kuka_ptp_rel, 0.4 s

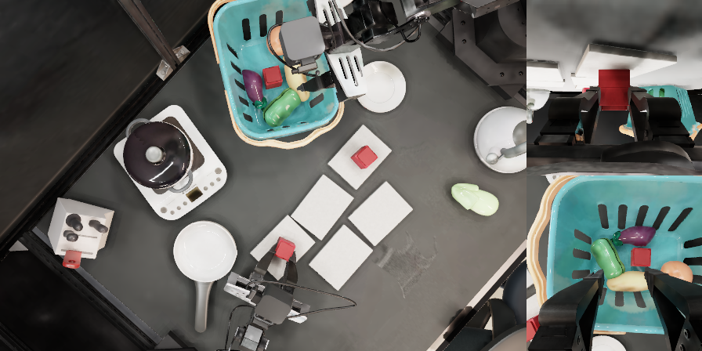R joints -32 -5 31 -1 31 -2, 224 -112 148, 28 47 -84, 87 -50 1, 48. L joints -7 14 70 -28 -54 5, 34 123 30, 26 -83 -49, 95 30 0, 31. Camera 153 60 781, 0 -2 -100, -74 -67 1

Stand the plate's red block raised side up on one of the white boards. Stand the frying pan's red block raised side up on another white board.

R: PTP_REL {A1 -2.85, A2 13.81, A3 -10.57, A4 -0.54, A5 9.85, A6 0.11}
R: GRIP(48.4)
L: GRIP(0.0)
